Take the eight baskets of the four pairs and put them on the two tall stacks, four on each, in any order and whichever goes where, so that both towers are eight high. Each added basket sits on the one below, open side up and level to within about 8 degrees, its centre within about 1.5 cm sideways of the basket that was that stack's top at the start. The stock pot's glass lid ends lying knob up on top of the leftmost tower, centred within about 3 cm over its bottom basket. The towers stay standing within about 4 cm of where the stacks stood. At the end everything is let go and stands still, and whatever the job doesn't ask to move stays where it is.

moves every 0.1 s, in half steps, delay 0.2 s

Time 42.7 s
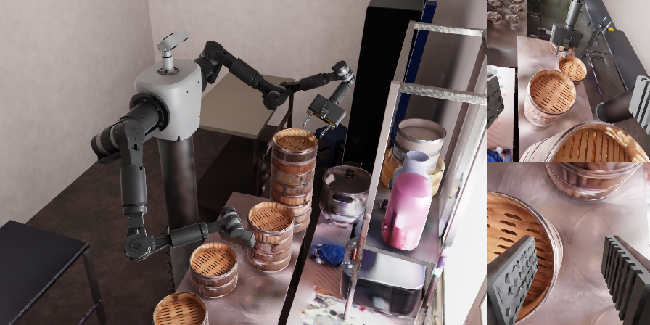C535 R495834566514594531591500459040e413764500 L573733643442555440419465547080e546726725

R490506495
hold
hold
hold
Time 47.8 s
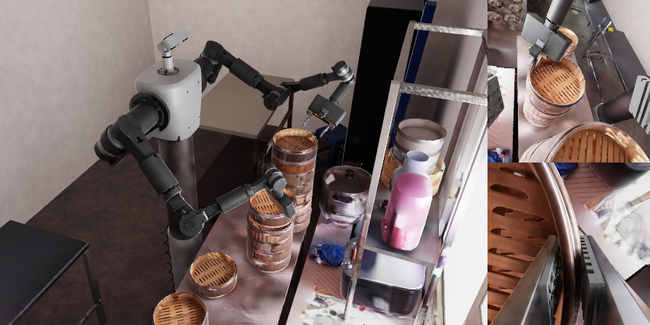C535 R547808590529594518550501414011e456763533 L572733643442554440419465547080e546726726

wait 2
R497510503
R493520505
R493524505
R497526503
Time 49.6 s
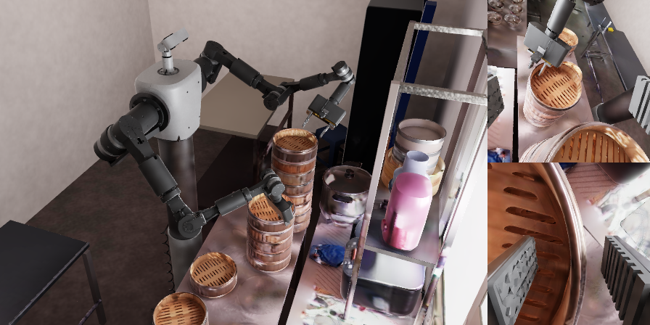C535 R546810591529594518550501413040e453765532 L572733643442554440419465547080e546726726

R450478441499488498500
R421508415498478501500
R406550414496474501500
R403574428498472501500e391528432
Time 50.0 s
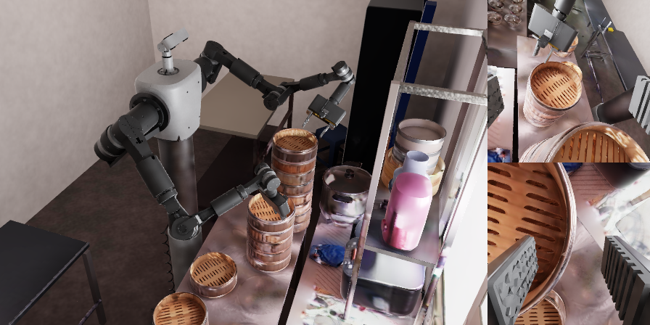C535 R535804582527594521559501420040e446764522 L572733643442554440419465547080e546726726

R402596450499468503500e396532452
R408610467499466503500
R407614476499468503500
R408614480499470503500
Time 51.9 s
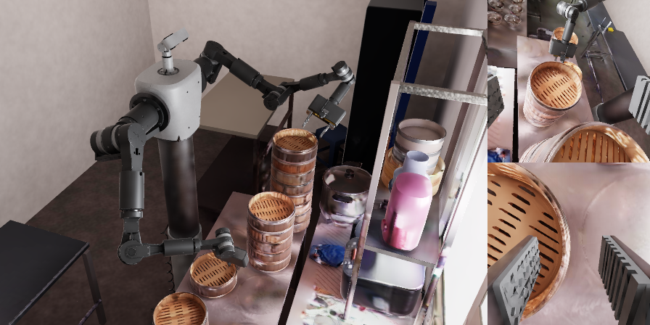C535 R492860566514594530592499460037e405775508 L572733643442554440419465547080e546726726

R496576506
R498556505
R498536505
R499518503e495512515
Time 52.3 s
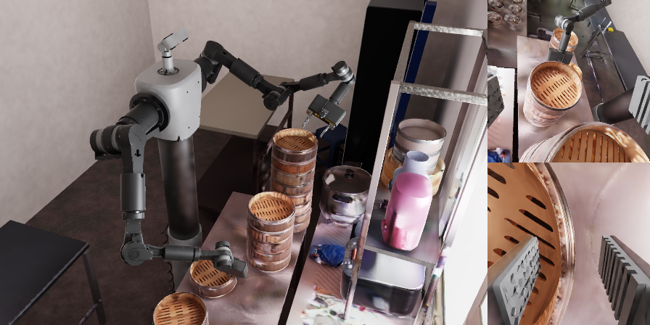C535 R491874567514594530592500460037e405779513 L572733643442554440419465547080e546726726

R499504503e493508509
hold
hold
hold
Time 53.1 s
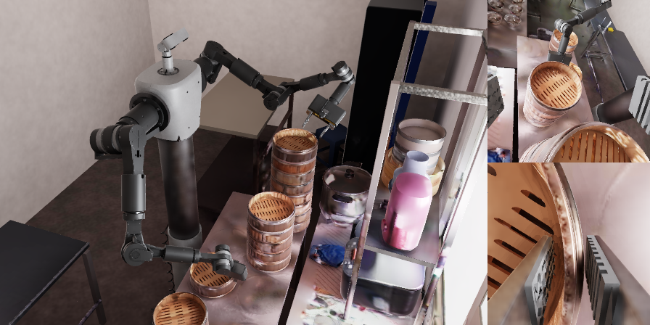C535 R491878567514594531592500460010e404782516 L572733643442554440419465547080e546726726

R500500500500500500491
R500500500500500500491
R500484500
R500466500
R512434487499502498491
R524408472499504498491
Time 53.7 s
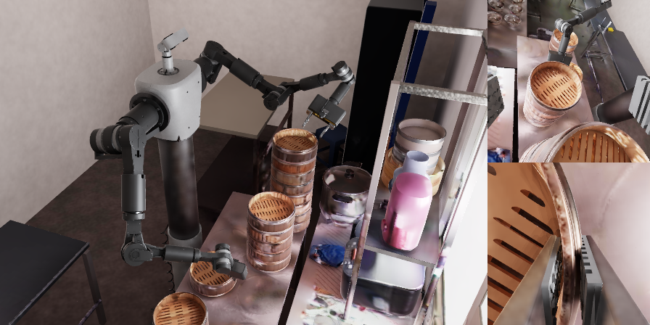C535 R491876568513594532592500460010e405781515 L572733643442554440419465547080e546726726

R537392461499506498491
R543384455499510498491
R549382453499512498491
R549382453497512499491e525468474
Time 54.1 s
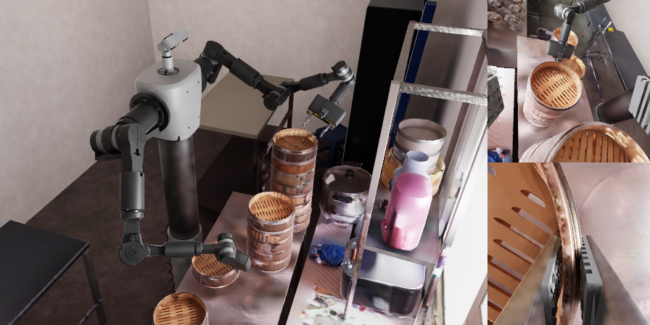C535 R495856564514594532590501456010e406775508 L572733643442554440419465547080e546726726

R549380453497514497491e526470478
R550382457501514496491
R548382455499514498491
R547380454499516498491
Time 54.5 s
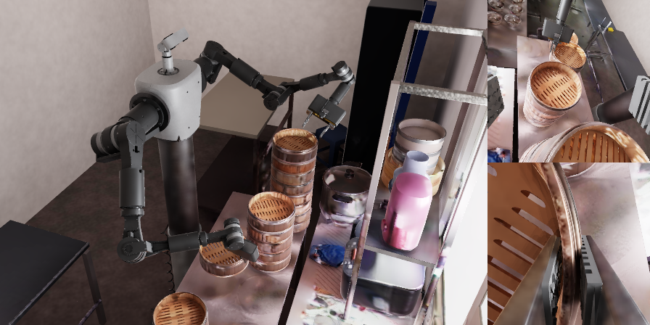C535 R506829553518594530584501446010e413766501 L572733643442554440419465547080e546726726

R551376465499516496491
R552376473499516496491
R560382507499516496491
R566392536499516498491
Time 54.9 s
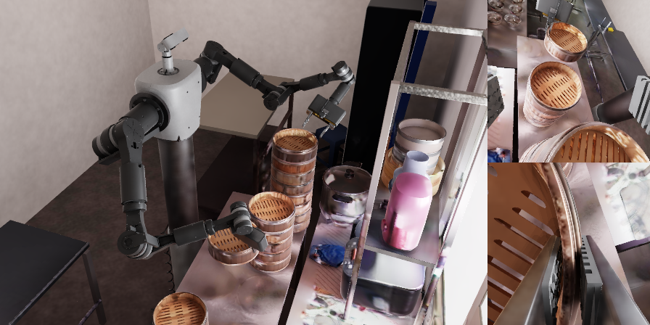C535 R515803545521594526576501436010e423758499 L572733643442554440419465547080e546726726

R573422576501512497491e601498558
R578450602501512496491e602510578
R574476620501512497491
R570492620502510499491
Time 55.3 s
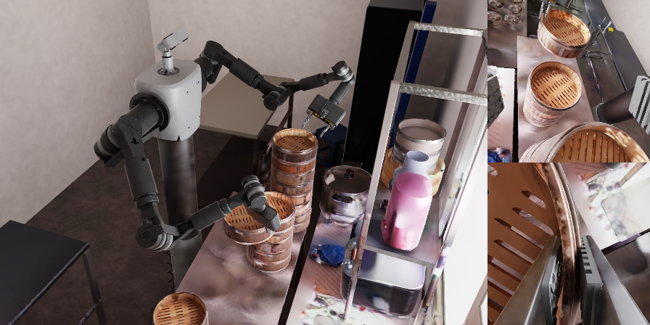C535 R529788557525594522567500426010e440755507 L572733643442554440419465547080e546726726

R565502623502508499491
R565506623502508499491
R552510605502504499491
R540514583500502500491e538510578
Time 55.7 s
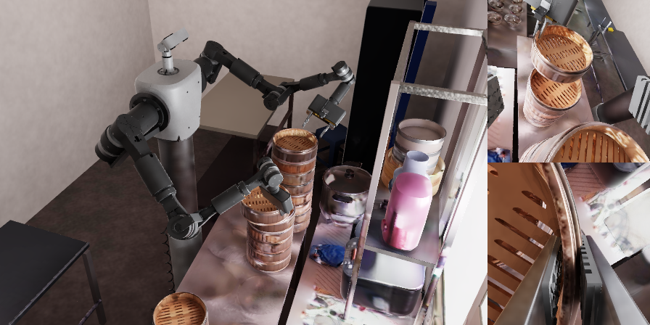C535 R544789581527594520560500420010e456757525 L572733643442554440419465547080e546726726

R522524545e515518548
R505532521
R498522505
R498506501
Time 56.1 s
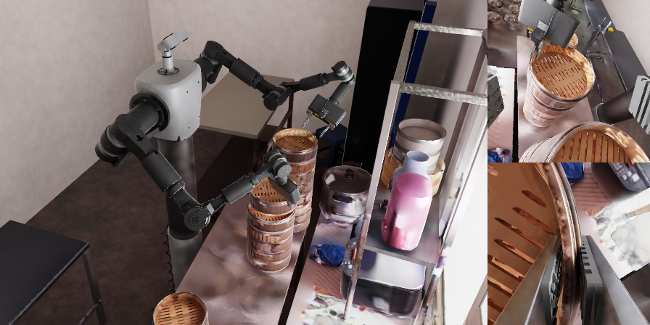C535 R550793592528594520560500420010e462759536 L572733643442554440419465547080e546726726

hold
hold
hold
R493506498
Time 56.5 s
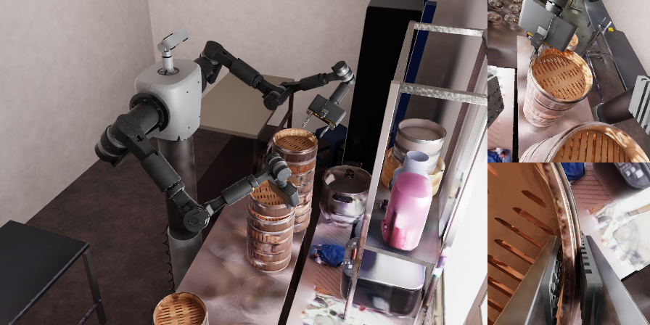C535 R549794592527594520560500420010e461760537 L572733643442554440419465547080e546726726

R487514498
R491518499
R496520499
R496518499
R497516499
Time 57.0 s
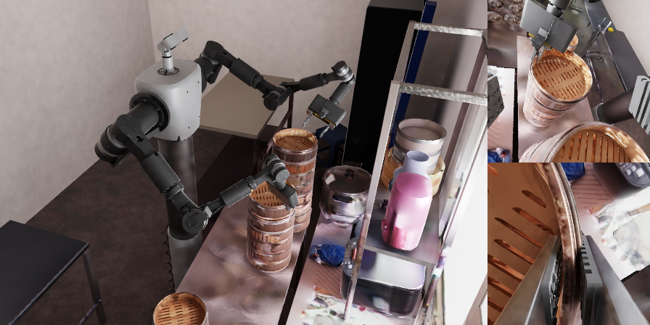C535 R548797592528594520560500420010e459761536 L572733643442554440419465547080e546726726

R500508500
hold
hold
hold
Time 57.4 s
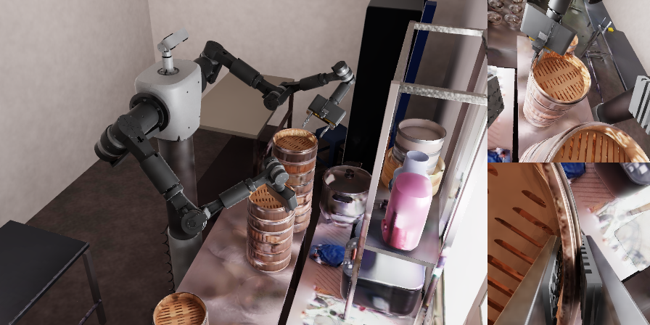C535 R548799592527594520560500420010e459762536 L572733643442554440419465547080e546726726

hold
R500500500500500500531
R500500500500500500531
R500476500500500500519
R500452500
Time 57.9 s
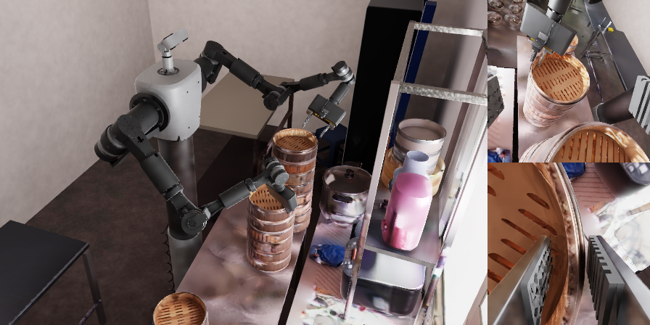C535 R548799592527594520560500420040e459762536 L572733643442554440419465547080e546726726

R495444487
R486446473
R463478437499494498500
R442510408499490498500
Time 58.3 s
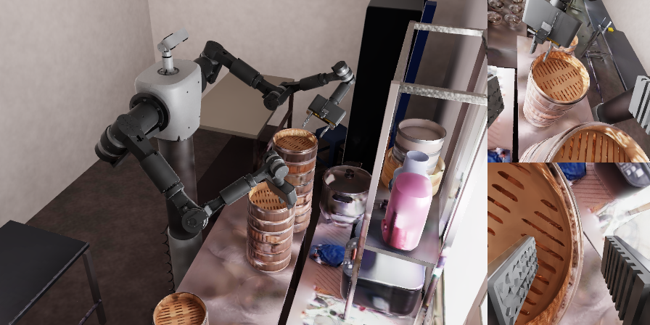C535 R545789590527594521560501420040e458760531 L572733643442554440419465547080e546726726

R432538391498490501500
R429550389498486501500
R426558393499486503500e399526432
R425560395499486503500e397522437
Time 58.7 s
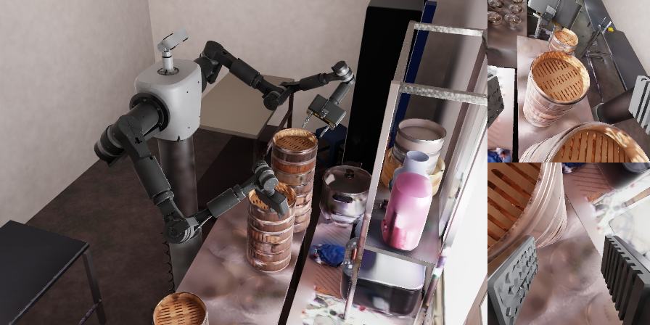C535 R534792573526594523567500426040e447761519 L572733643442554440419465547080e546726726

R422562400501484502500
R419562397499482503500
R415560398498482501500
R414560401498482501500
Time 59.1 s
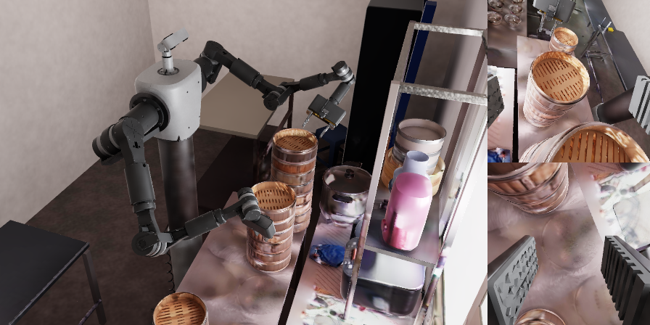C535 R517805550522593528578500438040e423763503 L572733643442554440419465547080e546726726

R408560403497482503500
R409556405497482503500
R408556407499482503500
R408556407499484504500e414474473
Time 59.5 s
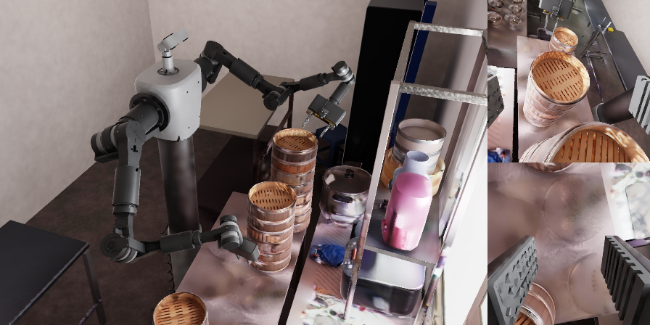C535 R499816532518593531588499452040e403759493 L572733643442554440419465547080e546726726

R405556406498486505500e419474480
R407556410499486503500
R407554412499488503500
R410554413499490503500
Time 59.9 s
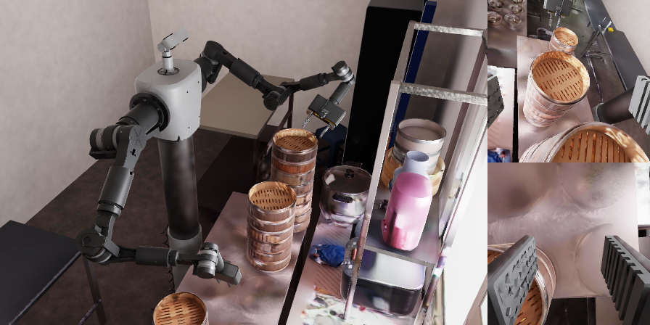C535 R483826515514593533593499463040e388754488 L572733643442554440419465547080e546726726

R430540434499494503500
R448528455499498504500
R476514479
R494504494
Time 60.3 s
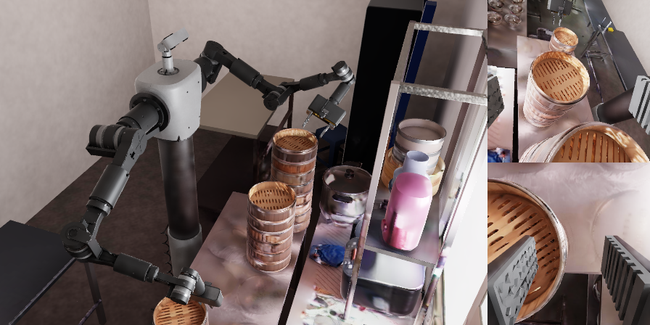C535 R467836499511594534595500470040e377747485 L572733643442554440419465547080e546726726

hold
hold
R499522504499500498495
R501544510497500499495
R498568513
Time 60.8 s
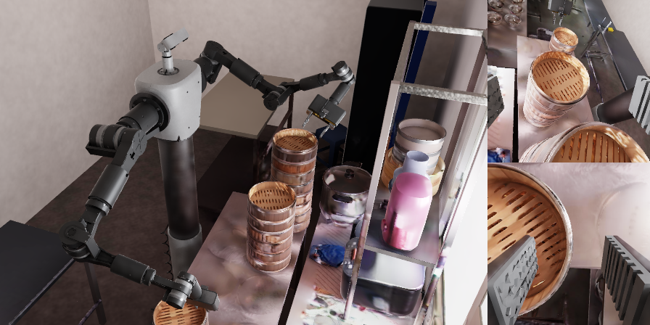C535 R466837498511594533595500469039e376747485 L572733643442554440419465547080e546726726

R501584515
R502582512
R503576508
R502556506
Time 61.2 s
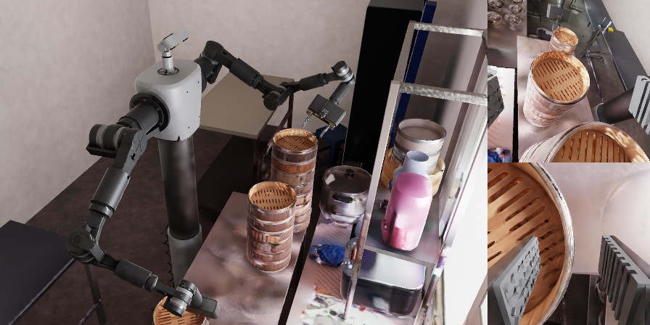C535 R465854499511594531595499470037e378756490 L572733643442554440419465547080e546726726

R502536506
R501518504
R501504504
hold
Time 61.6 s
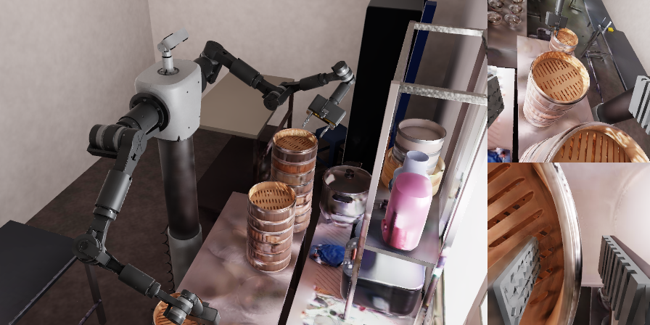C535 R465862500511594532595500469037e380762494 L572733643442554440419465547080e546726726

hold
R500500500500498500464
R500500500500498500464
R500500500500500500481
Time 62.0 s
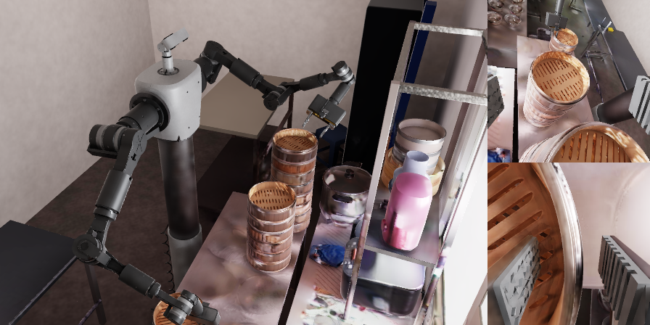C535 R466862500511594532595499470028e380762494 L572733643442554440419465547080e546726726

R499500498500500500492
R499500498500500500492
R500500500500500500492
R500482500
R501466502
R520436514500502500492
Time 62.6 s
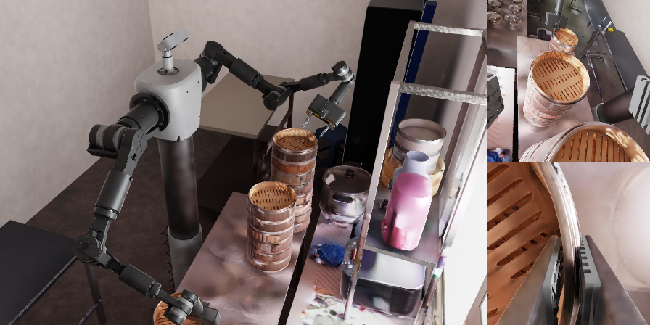C535 R466862500511594532595499470009e380762494 L572733643442554440419465547080e546726726

R540412524500506500492
R561400534499508498492
R570396541499508498492
R575394545499510498492
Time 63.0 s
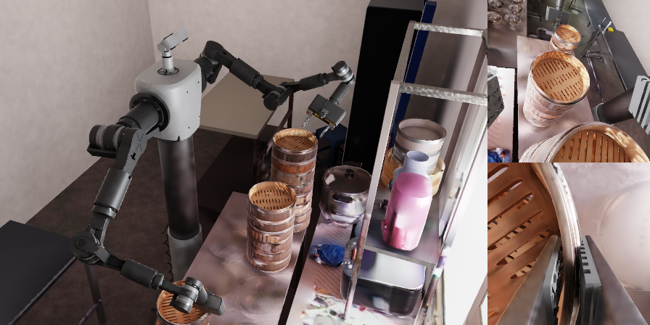C535 R473845506511594532594501465009e382757490 L572733643442554440419465547080e546726726

R580394546499512498492
R581396548499512496492e560512508
R581394550501514496492e568514512
R582394552501516496492
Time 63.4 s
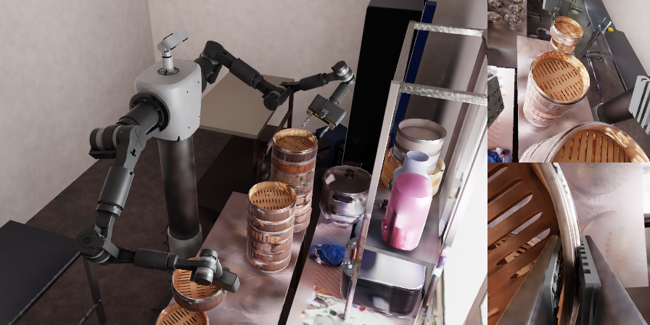C535 R487823515513595530590501456009e393756489 L572733643442554440419465547080e546726726

R582396552501516497492
R583394555501514497492
R582394558501514496492
R578396566501516496492
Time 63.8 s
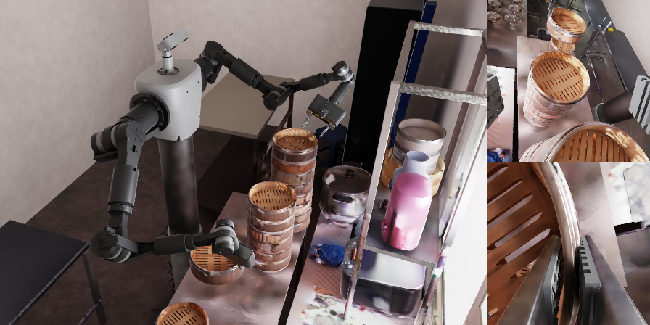C535 R503802525517594528583501444009e409756493 L572733643442554440419465547080e546726726

R575400569501516497492
R575406582501514496492
R574414590501514496492
R573436604501514497492
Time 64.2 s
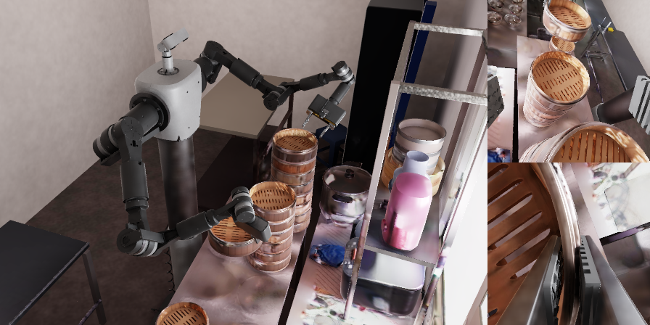C535 R519782539522594525574501433009e430755500 L572733643442554440419465547080e546726726

R570452615501512497492e604498584
R567472623502510499492e595506594
R567484629502512499492
R562494629502510499492
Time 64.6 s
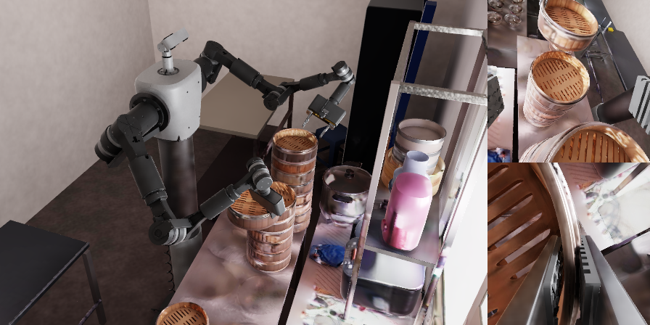C535 R533773561525594522566500425009e450753515 L572733643442554440419465547080e546726726

R561500629502506499492
R551506607502504499492
R540510588502504499492
R519524548
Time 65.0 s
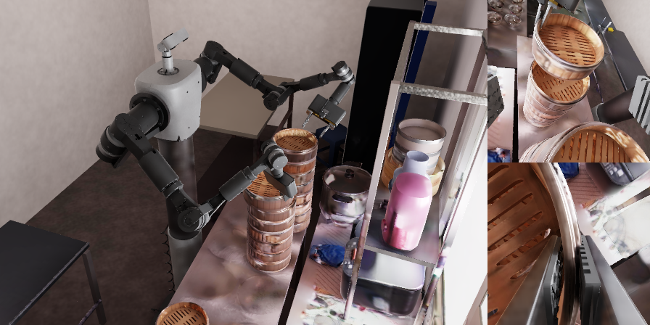C535 R546774586527594521561500421009e463753532 L572733643442554440419465547080e546726726

R504534518e495524521
R499524503e493518511
R499506504
R501500502
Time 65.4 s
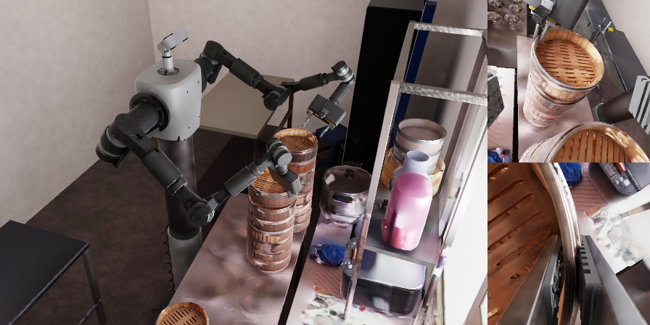C535 R548779591527594520559500420009e466755539 L572733643442554440419465547080e546726726

hold
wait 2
R497508503
R494516506
R494520506
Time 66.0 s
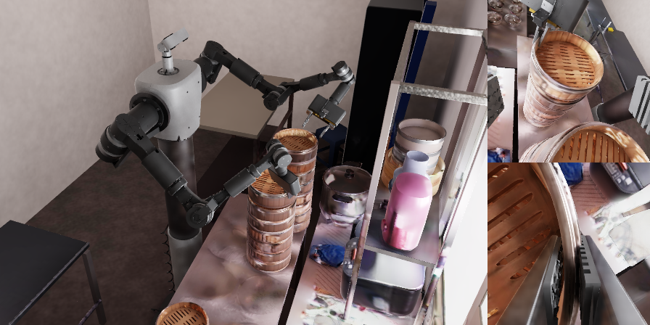C535 R549779591527594520559500420009e465756539 L572733643442554440419465547080e546726726

R497520503
R498518501
R498514501
R499508498
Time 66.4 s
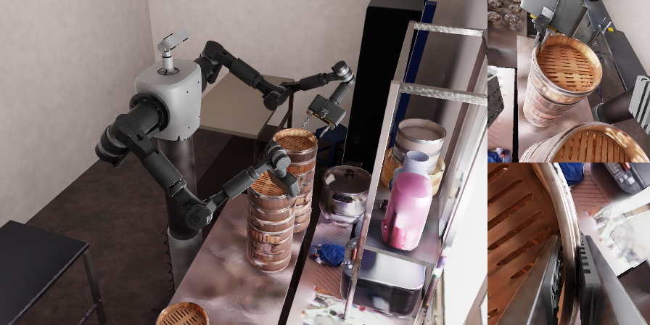C535 R548783592527594521559500420009e464758539 L572733643442554440419465547080e546726726

R499502498
hold
hold
R500500500500500500532
